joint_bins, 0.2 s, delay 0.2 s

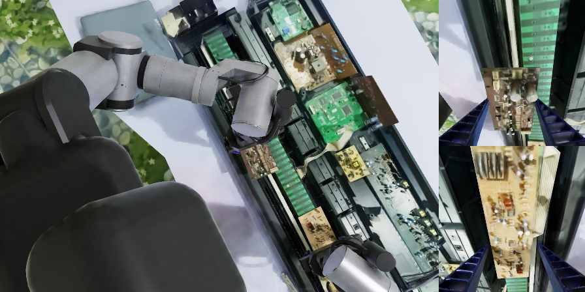R joints -26 -24 24 -83 -33 79 29, 355 -161 66, 8 10 -99, -100 6 -8, 77. L joints -28 29 -34 -94 40 88 -36, 314 127 95, -1 -9 -100, 100 -10 0, 69. Camera 151 -15 1227, 8 15 -99, 89 -45 0

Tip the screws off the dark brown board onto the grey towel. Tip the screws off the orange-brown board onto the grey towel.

128 128 128 127 128 128 128 59 128 128 128 128 128 128 128 71
